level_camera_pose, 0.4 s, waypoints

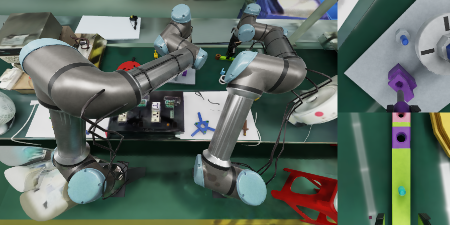R 445 722 758, 0 100 1, -17 0 -99, 41. L 112 610 598, 21 96 17, -64 0 77, 21. Camera 753, 0 93 38, 100 0 0
R611680440500600501483500401041 L528653399521596517436500577021

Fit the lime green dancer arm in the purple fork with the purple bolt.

R611686439500600500483500401040 L528653399521596517436500577000
